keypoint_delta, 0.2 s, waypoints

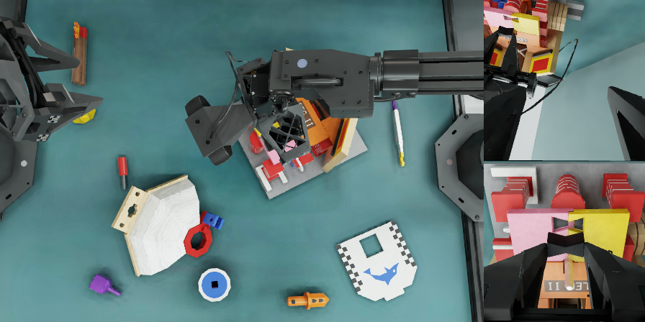R 63 657 196, 0 100 0, -45 0 89, 27. L -191 500 205, 59 78 23, -53 16 83, 62. Camera 784, 3 98 21, 100 -3 0

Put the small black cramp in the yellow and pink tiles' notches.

R500501501486499524511499475 L502503500500501496496503504
